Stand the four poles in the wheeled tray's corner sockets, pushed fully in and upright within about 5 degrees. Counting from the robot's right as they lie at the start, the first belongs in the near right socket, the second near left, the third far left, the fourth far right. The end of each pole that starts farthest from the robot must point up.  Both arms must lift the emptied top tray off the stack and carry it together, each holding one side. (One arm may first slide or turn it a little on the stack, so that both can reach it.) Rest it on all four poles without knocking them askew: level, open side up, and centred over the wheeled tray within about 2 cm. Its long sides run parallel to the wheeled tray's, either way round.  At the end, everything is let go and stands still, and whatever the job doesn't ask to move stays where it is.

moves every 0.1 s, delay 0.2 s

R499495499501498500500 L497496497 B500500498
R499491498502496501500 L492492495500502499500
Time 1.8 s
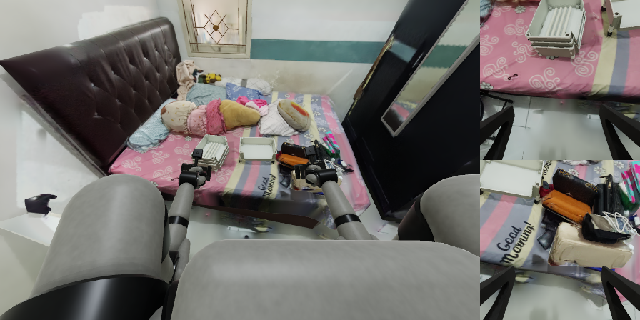C546 R589656383512565575598480502089e580605265 L452659382490566574598518497090e461606264

R496479495504489502500 L482483489499504499500
R495473491505485504500 L472479482498505499500
R496462489508481504500 L464470476499506499500
R496456488509479505500 L463467472498508498500
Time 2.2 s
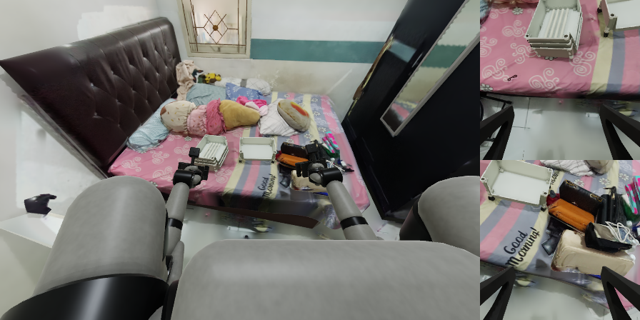C546 R586648383499561579597483514089e586604260 L447653379495567574599516493090e455605260

R496453487509477506500 L460466469497509498500
R494453487508477506500 L462465469497509498500
R494453487508478507500 L462465470497509498500
R492452487508477508500 L465467470496509498500
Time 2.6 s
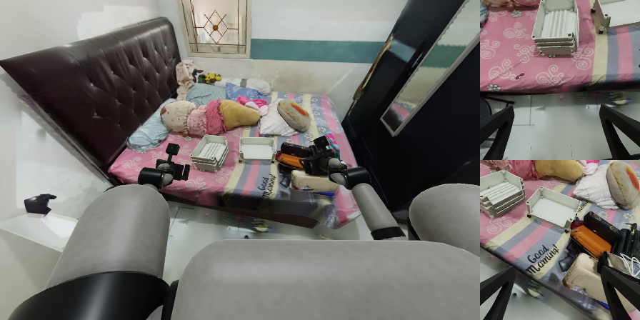C546 R583628378469550581590488542089e597600252 L431638368505568573598511482090e442601250

R493452487507477508500 L464466470496509498500
R492451487506477509500 L466466470497510498500
R491448488506477510500 L465466470497510498500
R492447489506477510500 L467467471496510498500
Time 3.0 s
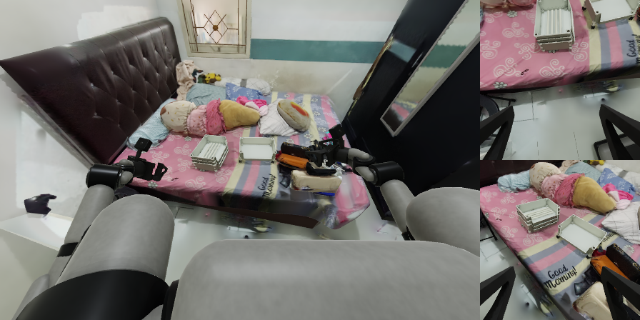C546 R579609373438536570573494568089e605595250 L415624356517571569596506471090e431593241

R496450491505480509500 L468471474496508499500
R497454492504482509500 L471473478497507499500
R497462493503485507500 L479480482498506498500
R499468495502489505500 L482483486498505499500
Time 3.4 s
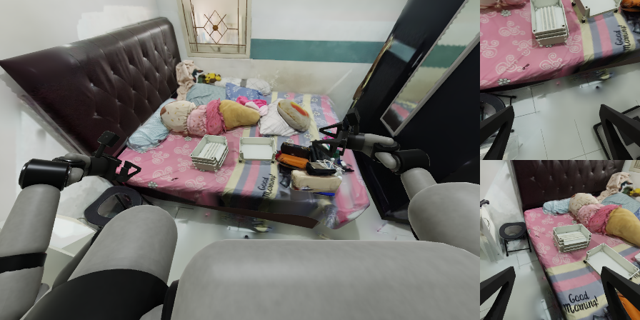C546 R575590368416521549550499586089e609590253 L402611346526573564592502460090e424585236

R500478496502493504500 L490489491498504499500
R502485498501495502500 L492491494
R502493499 L497495498
R502496500 L499498499
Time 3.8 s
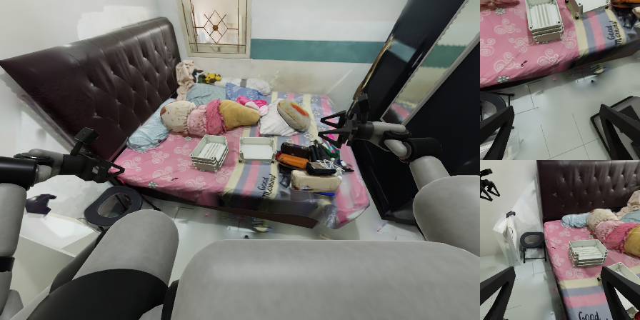C546 R574582366409516539540500592089e610588257 L396606342530573561590500456090e422581235

R501498500
hold
hold
hold
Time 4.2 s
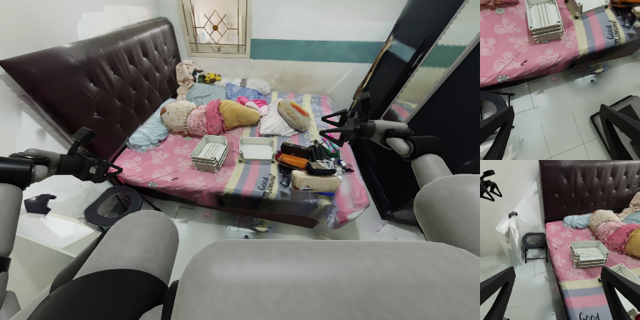C546 R575581367409516539539500592089e611587258 L396606341530574561590500457090e422581234

hold
R501506500e499508499 L500506500e500506500
R500513500e499515499 L500513500e500513500
R500518500e501520499 L501519500e499519500
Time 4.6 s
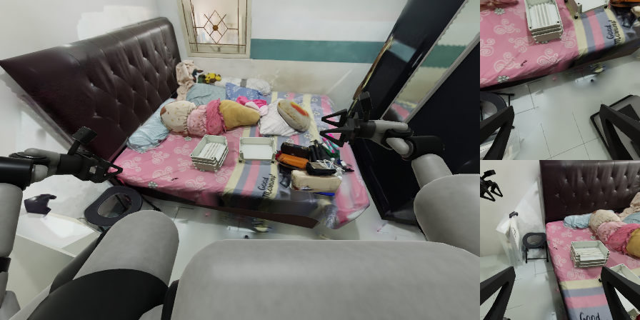C546 R575581366409516538538501592089e611588258 L396605341530573561590500456090e422582234

R499521500e502524499 L500522500e498523500
R500524500e501525499 L499523500e499523500
R500521500e502524499 L500523500e498523500
R500522500e502526499 L500523500e498524500
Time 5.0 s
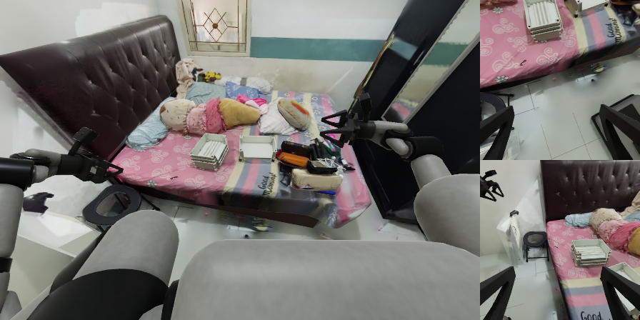C546 R569584366409516537538500593089e605590258 L390609340530573561590500456090e417584233

R500523500e501525499 L499522500e498524500
R500523500e501524499 L499523499e499523500
R500521501e501523499 L500523499e499523500
R500522501e502525499 L500524500e498524500
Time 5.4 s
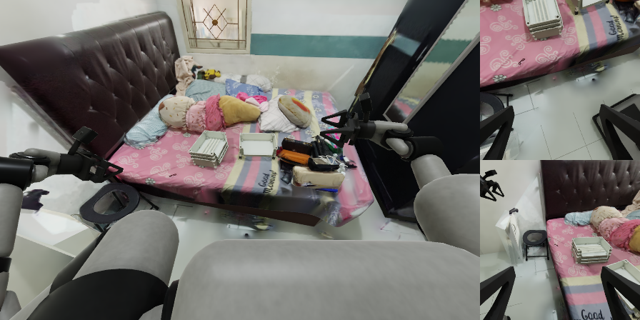C546 R570584367408516537537501593089e607591259 L391609340530573561590500457090e419585233

R500523500e501525499 L500523500e499523500
R500523501e500523499 L499524500e500523500
R500521501e501523499 L500523500e499522500
R500522500e501525499 L500523500e498524500
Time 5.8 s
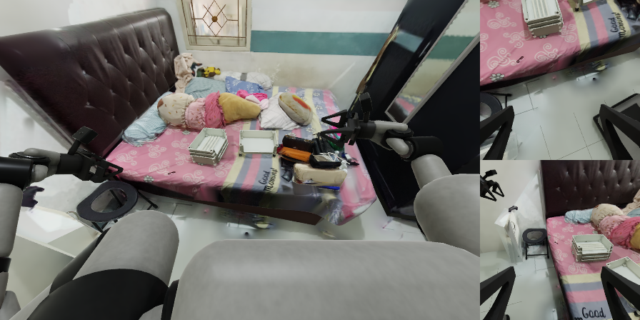C546 R565584367409516538538501592089e601589258 L387608342531573561589500455090e413583235

R500523500e501525499 L499523500e499523500
R499521500e502524499 L499522500e499523500
R499522500e502525499 L499523500e498524500
R500523500e501525499 L499522500e499524500
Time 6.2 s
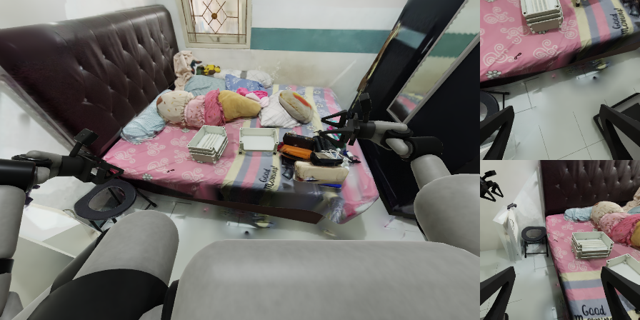C546 R570582366409516539539501592089e604587257 L391606342531574560589500454090e416581235

R500521500e502524499 L500522500e498523499
R499523500e502526499 L500523500e497524500
R500524501e501526499 L499522500e498524500
R500524500e501524499 L499524499e499524500
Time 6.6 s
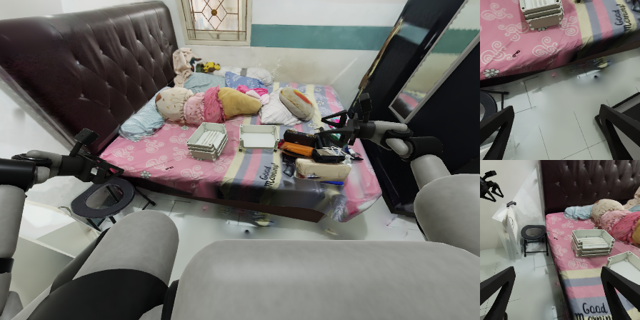C547 R565584366408515537537501593089e602589258 L387608340530573561590500456090e414583233

R500521500e502523499 L500523500e499523500
R500522500e502525499 L500523500e498524500
R500523500e501525499 L499523500e499523500
R500521501e502524499 L500523499e498523499
